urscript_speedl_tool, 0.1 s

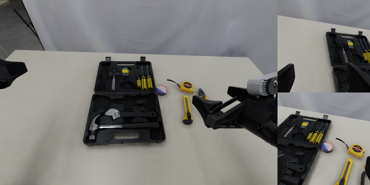R 192 242 209, -30 41 86, 95 2 32, 99. L -281 202 233, 13 47 87, 98 -21 -3, 67. Camera 472, 3 75 66, 100 -4 0

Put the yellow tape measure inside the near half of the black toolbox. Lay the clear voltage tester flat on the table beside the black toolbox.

speedl(in_tool([0.023, 0.016, 0.023, -0.01, -0.11, -0.22]), a=5) # right
rq_move(0) # right
speedl(in_tool([0.049, 0.031, 0.048, -0.03, -0.19, -0.04]), a=5) # left
rq_move(86) # left
